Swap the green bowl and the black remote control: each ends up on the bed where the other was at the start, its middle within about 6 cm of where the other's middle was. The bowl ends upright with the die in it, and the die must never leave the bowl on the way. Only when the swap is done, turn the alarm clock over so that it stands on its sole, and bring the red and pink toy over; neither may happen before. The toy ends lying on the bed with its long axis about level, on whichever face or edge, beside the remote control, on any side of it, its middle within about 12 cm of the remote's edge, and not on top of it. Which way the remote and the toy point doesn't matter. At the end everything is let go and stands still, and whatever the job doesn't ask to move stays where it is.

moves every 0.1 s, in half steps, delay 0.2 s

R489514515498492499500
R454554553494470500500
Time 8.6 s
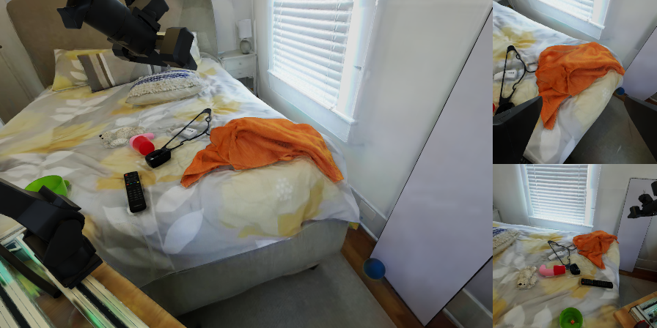C536 R466531387540564566584502447086

R404606591487442500500
R348648607484418499500
R306670588482406498500
R288674548484404499500
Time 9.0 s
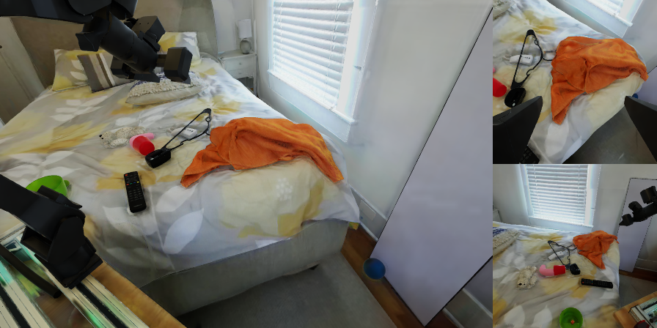C536 R443554403510570570599499487086

R296658507486412498500
R335626479490428499500
R397578474494454500500
R461530485498482499500
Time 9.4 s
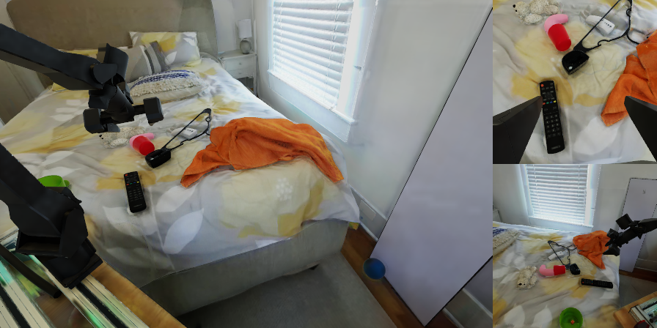C536 R407582404473576559591500542086

R492506498
hold
hold
hold
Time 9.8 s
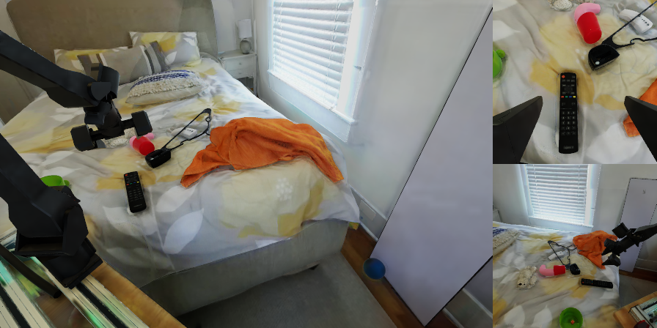C536 R404585403470576557589500546086

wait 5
R497512501496500499500
R490548505485500495500
R480594504472498489500
R475622498466498483500
R474630490464498480500
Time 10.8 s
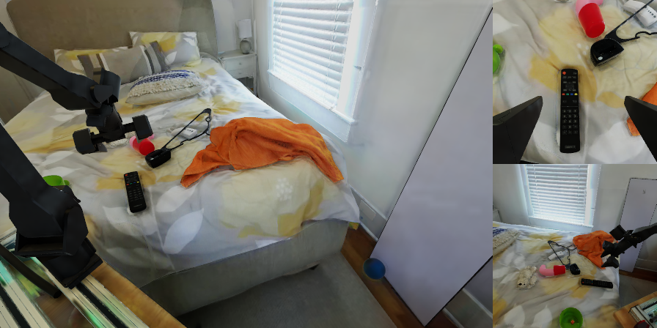C536 R402594403473583549589502546086

R480616485470498482500
R487578488481498488500
R495534494491498495500
R498506499
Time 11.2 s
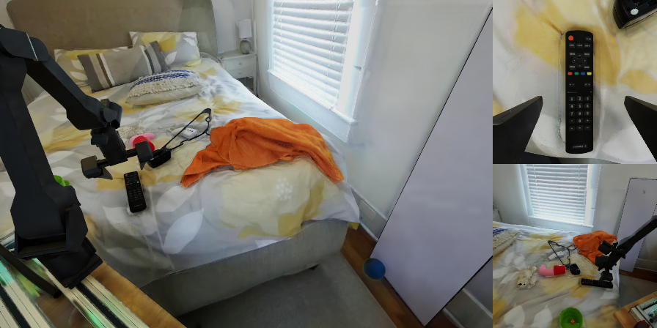C536 R398616400483594530588501548086

hold
hold
hold
hold
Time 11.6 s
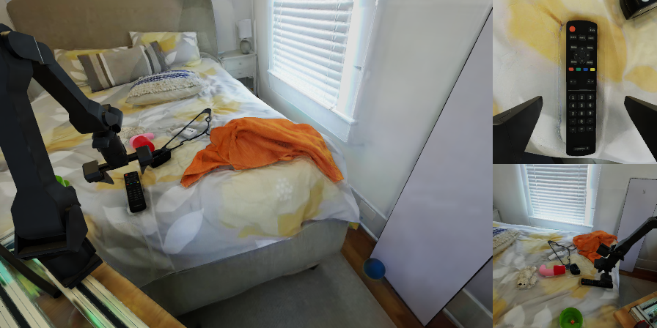C536 R398617400483594529588501548086

R497512501500500500492
R498522506500502500492
R498528506
R498530506
R499522504
R499520504
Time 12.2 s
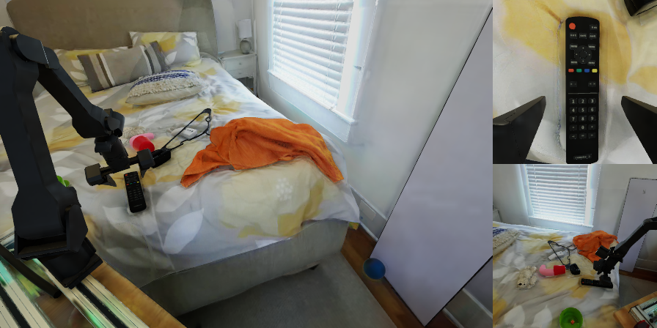C536 R398622401483594530588501547078

R499524504
R498528506
R498526506
R498520506
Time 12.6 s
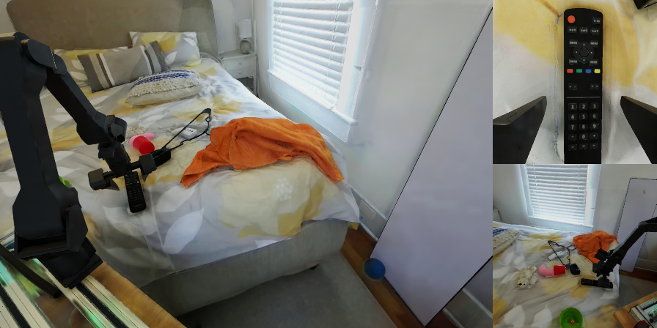C536 R398627401483594529588501547078

R499516504
R499512504
R499510502
R501508504
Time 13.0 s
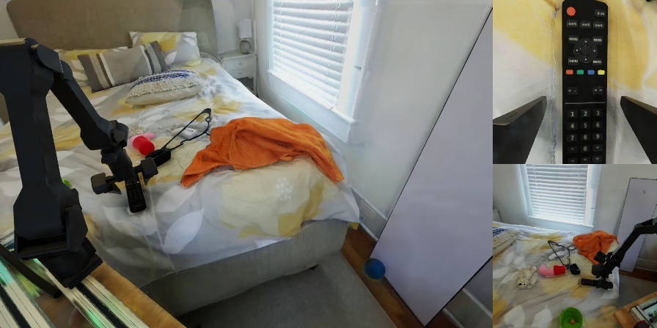C536 R397630402483594529588501547078

R499504502500500500492
R499500502502500501492
R500498500502500501485
R501500498500500500485
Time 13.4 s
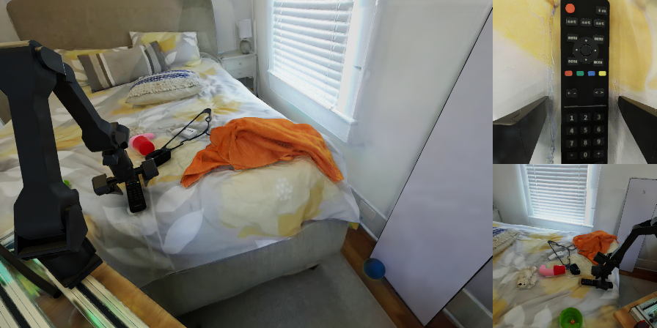C536 R397631402483594530588501547064

R500500500500500500485
R502500501500500500485
R502500501500500500485
R498500499500500500485
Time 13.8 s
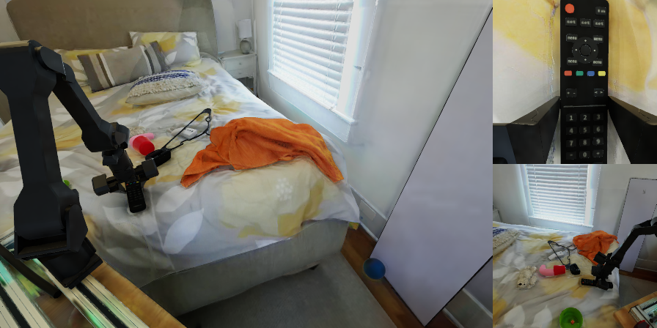C536 R397631402483594530588501547045

R498500499500500500485
R502500501500500500492
R502500501500500500492
R498488499500500500492
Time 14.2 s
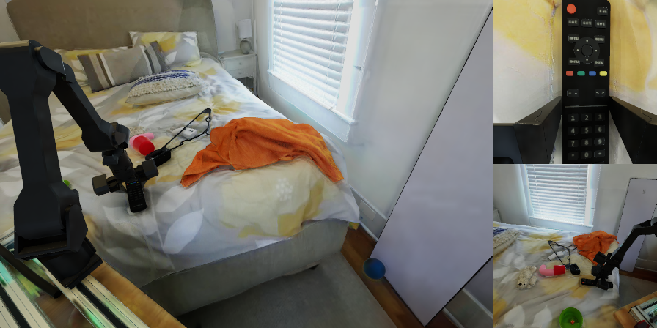C536 R397631402483594530588501547044

R498476499
R502470501
R502468501
R499468502
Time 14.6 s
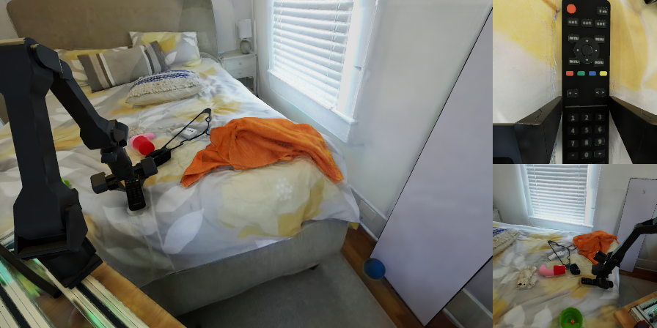C536 R397627402483594530588501547044

R499470502
R499482502
R501492503
hold
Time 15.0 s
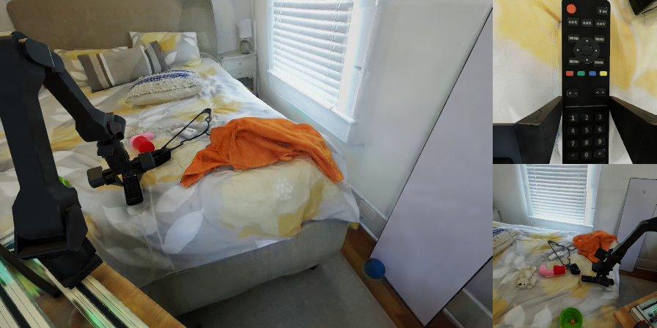C536 R397623402483594530588501547044

hold
R497498503
R486500504498506499490
R473502504496512499490
R458504506496518501490
R449504509494522500490
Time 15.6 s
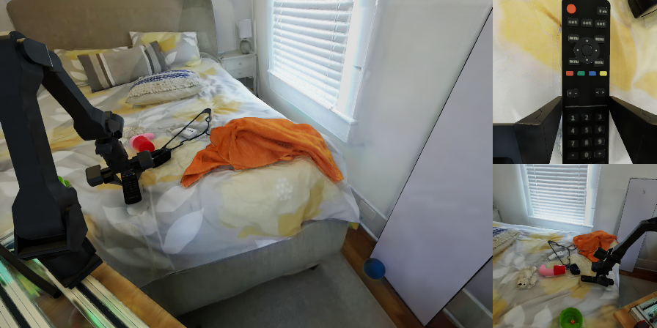C536 R394623403485594529590501543044

R439504508494526500490
R433502506496530499490
R430504503498530499490
R425504499498530499490
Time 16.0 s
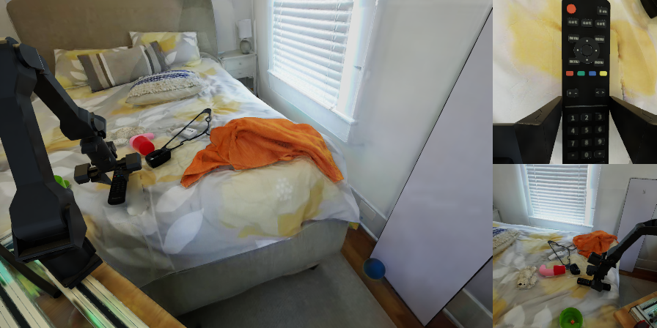C536 R381624404491595529597501525044

R426504495500530500490
R429502492502526501490
R438500491502524501490
R448500492502520501490
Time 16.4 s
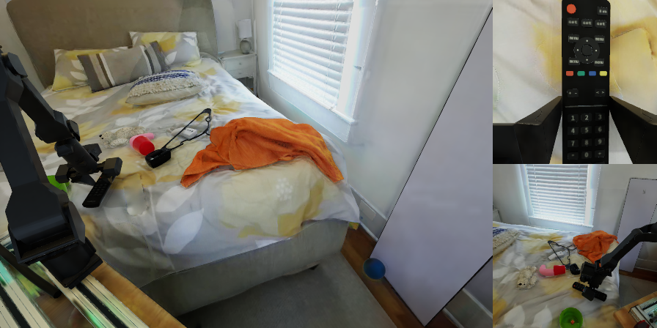C536 R367625403497595530600501507044

R461502492502516501490
R477500495502510501490
R492500498
hold
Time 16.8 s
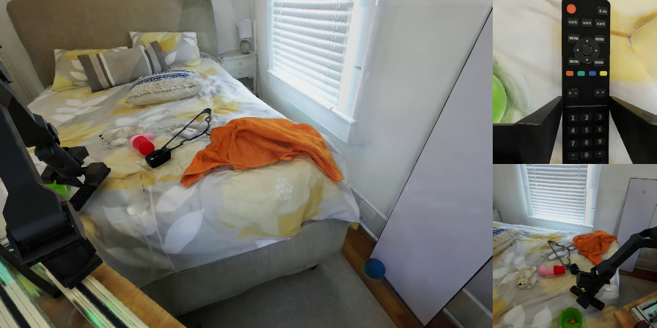C536 R360625402500595532600501497044

hold
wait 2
R499504502
R499510502
R498512499
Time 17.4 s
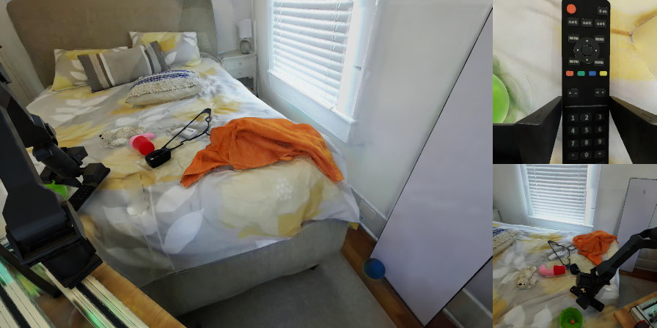C536 R360626402501595532600501497044

R498510499
R500508500
R500508500
R501510498
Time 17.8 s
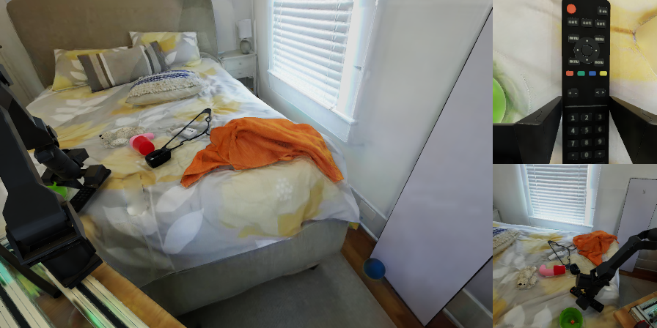C536 R360627402501595532600501497044

R501510498
R500510500
R500510500
R500510500
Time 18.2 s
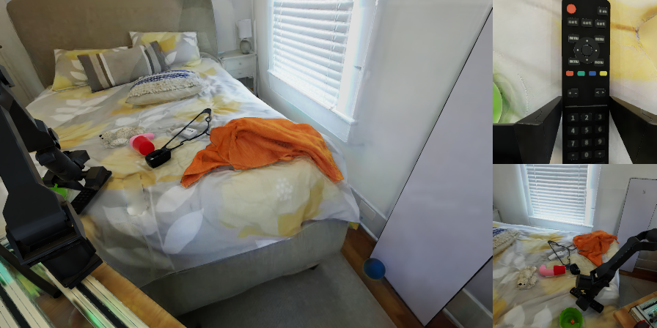C536 R360629402501595532600501497044

R500510500
R501510498
R501508496
R502508494
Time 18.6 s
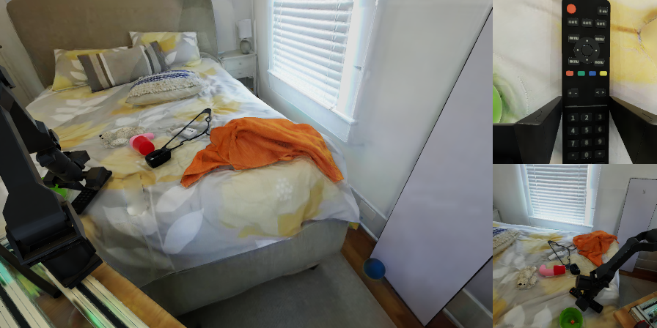C536 R360629403500594533600501496044

R502508494
R502508494
R504508495
R504508495
R502508494
R502508494
R504508495
R504508495
R501508496
R501508496
R502506494
R502506494
R504504495498500499533
R502500494498498499533
R502500492498498499525
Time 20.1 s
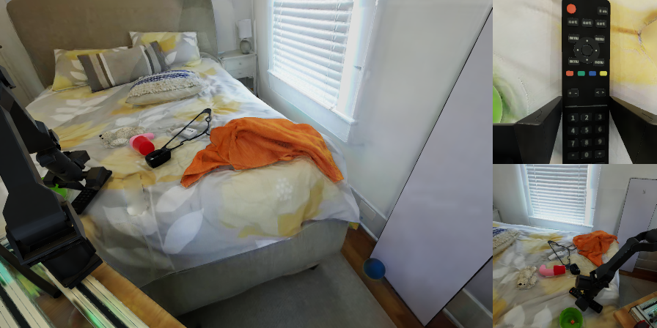C536 R360630403501594533600501497063

R501496498
R501486496
R500476494
R501470492
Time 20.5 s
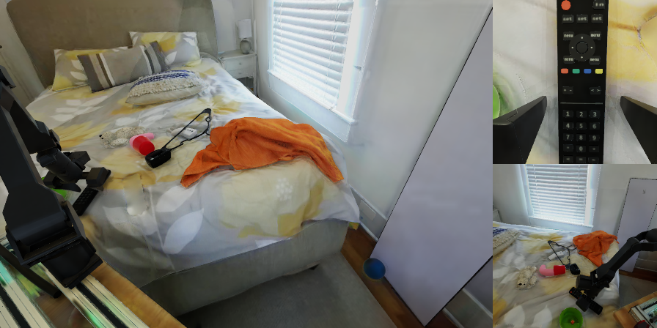C536 R360628402500595532600501497076

R500470494
R500476494
R500476494
R500472494
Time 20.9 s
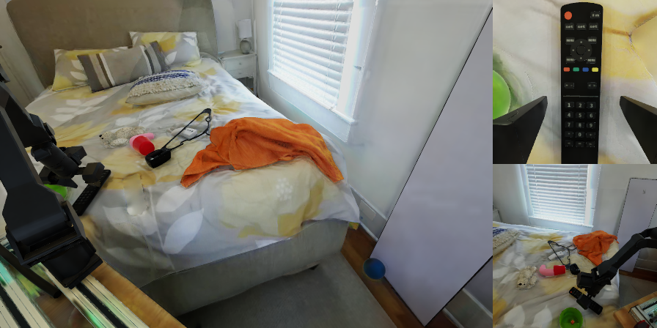C536 R360622401500595532600501498076

R502470492
R500470494
R500476494
R501486496
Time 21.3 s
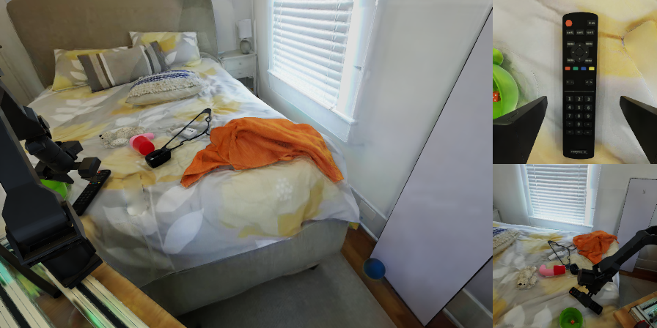C536 R360617400500595532600501498076

R500494500
hold
hold
hold
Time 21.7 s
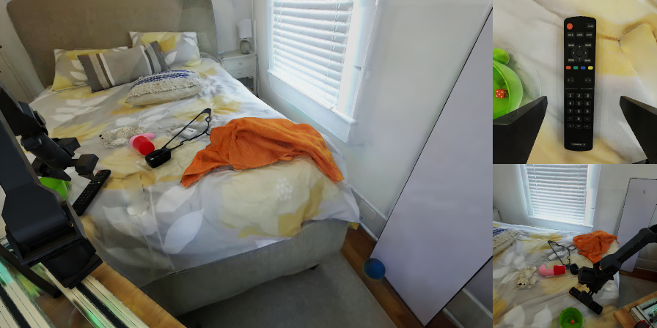C536 R360615400500595532600501498076

hold
R488500498500494500500
R454496498503476497500
R409490494506454495500
R373486485506434494500
R353482472509424492500
R349482460511422491500
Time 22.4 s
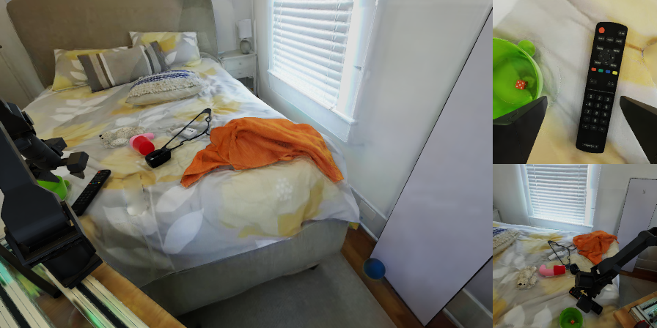C536 R345614399494594534597498525076

R361484454511428493500
R391488453511442493500
R432494468508462496500
R471498485503484499500
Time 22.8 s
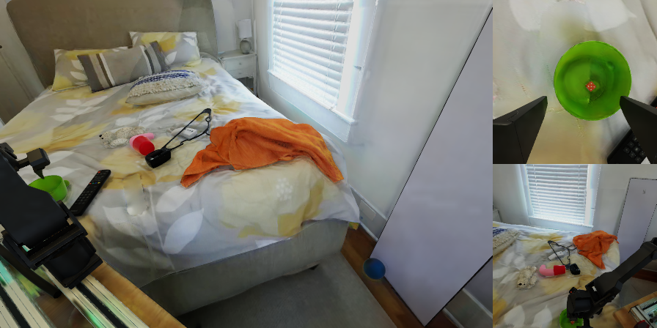C536 R316611389480592534571490570076

R496502499
hold
hold
hold
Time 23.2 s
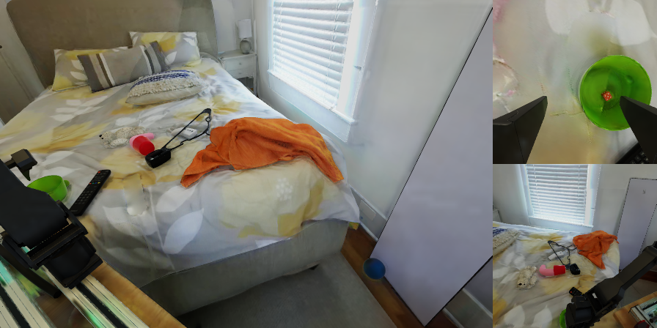C536 R315611389479592533568489572076

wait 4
R500512500500500500492
R499524502500500500492
R500530506501500498485
R498530506501500498485
R499526504500500500485
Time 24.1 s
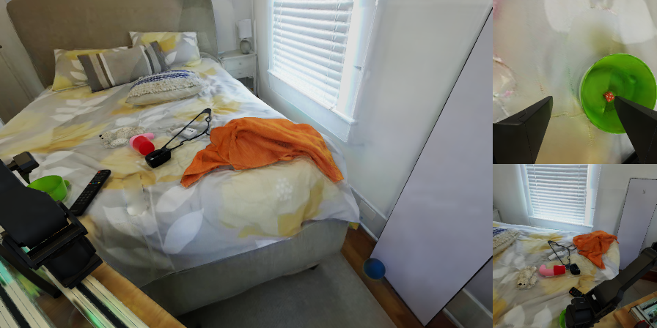C536 R315616389480592533568489572053

R498526506500500500496
R498526508500500500492
R498528508
R498530508
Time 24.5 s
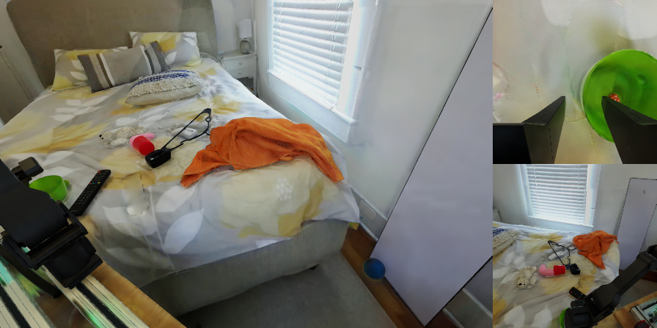C536 R314621390480592533568489572041

R498524508
R499518504
R498510506
R499506502500500500492
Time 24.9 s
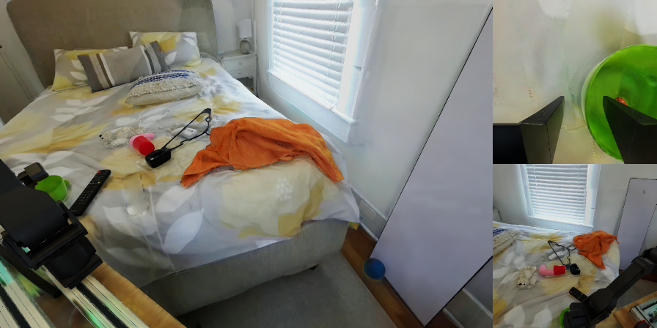C536 R314626391480592533568489572040

R500502500500500500492
R500498500500500500485
R501500503500500500485
R499498502500500500485
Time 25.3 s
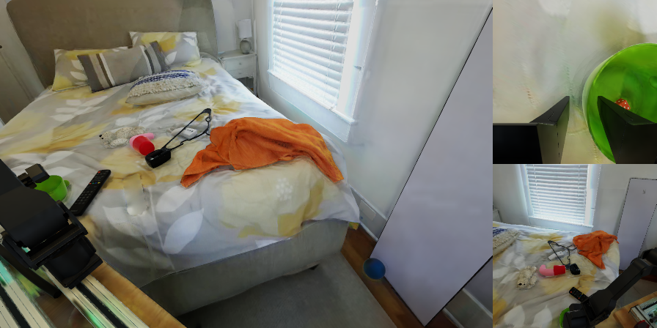C536 R314627391480592533568489572025

R499498502500500500494
R497498501502500501491
hold
hold
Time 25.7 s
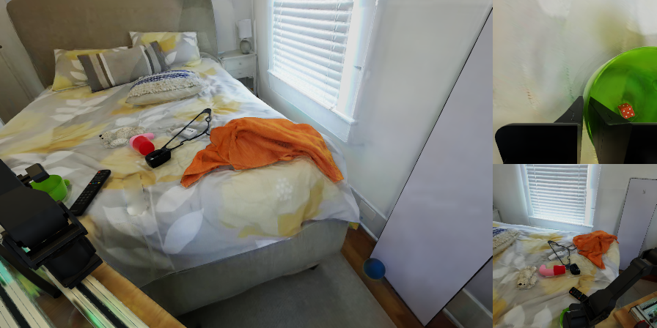C536 R314626391480592533568489572002

hold
R500488500
R501476498
R500468500
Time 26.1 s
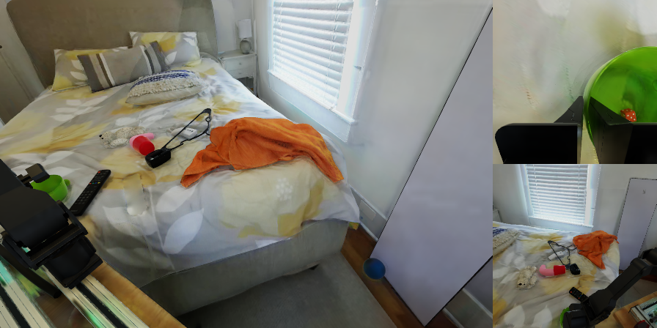C536 R314626391480592533568489572002

R502470501
R502476501
R500474500
R501472498
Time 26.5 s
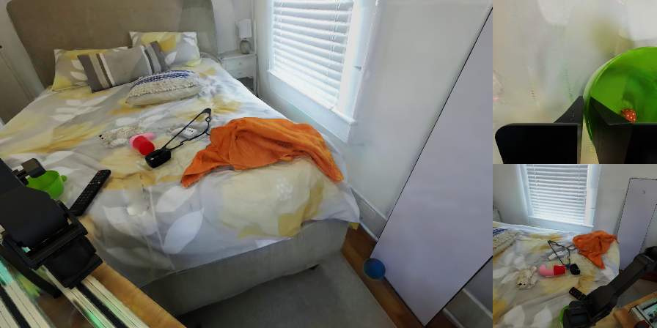C536 R314620391480592533568489572002

R500470500
R502470501
R500474500
R500486500
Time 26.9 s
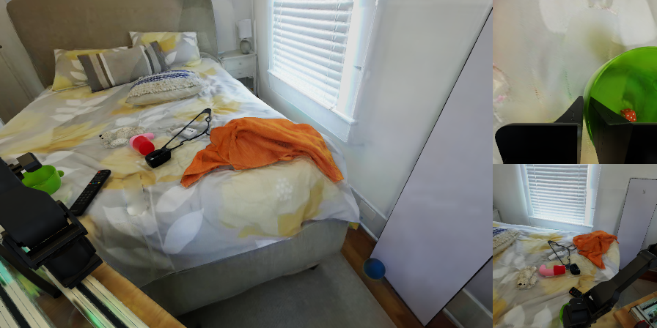C536 R314615391480592533568489572002

hold
hold
hold
R513502506498504499500
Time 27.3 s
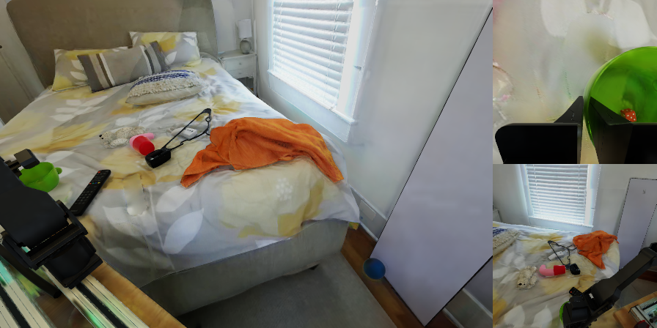C536 R314613391480592533568489572002

R545502523497514501500
R587502542496526501500
R626504553494538500500
R656506550493546502500
R674510539492552504500
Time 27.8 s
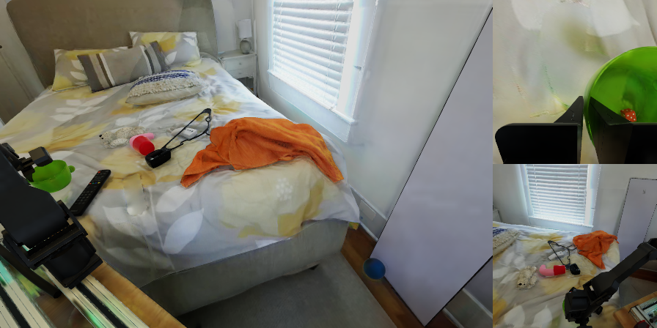C536 R329613398485593533578490561002

R684512521491554503500
R681510505491554503500
R663512489493550502500
R635512478495544503500
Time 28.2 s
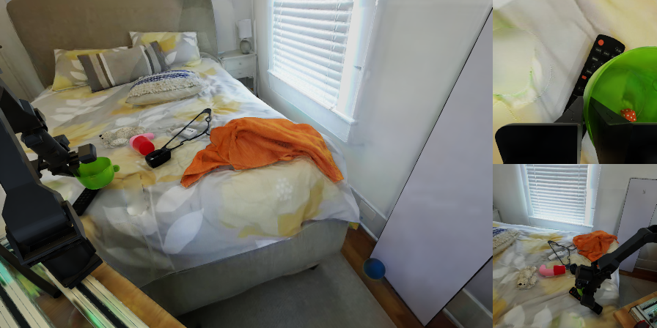C536 R365614403496595532596494528002

R602508476497534503500
R562506482497520501500
R523502493499508502500
hold
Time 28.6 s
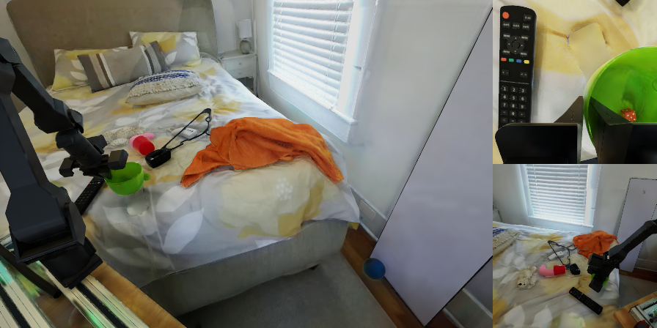C536 R387616399503595530600496504002

hold
hold
hold
hold
